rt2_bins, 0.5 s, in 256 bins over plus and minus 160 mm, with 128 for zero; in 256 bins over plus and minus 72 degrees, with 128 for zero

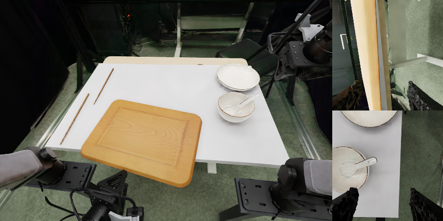R 262 -330 190, 32 0 -95, 0 -100 0, 59. L 4 108 5, 90 -19 -40, -39 9 -92, 55. Camera -98 -54 465, 62 11 -78, 11 -99 -6

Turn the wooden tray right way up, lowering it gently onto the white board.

0 128 128 128 128 128 128 93 154 104 126 129 128 133 104
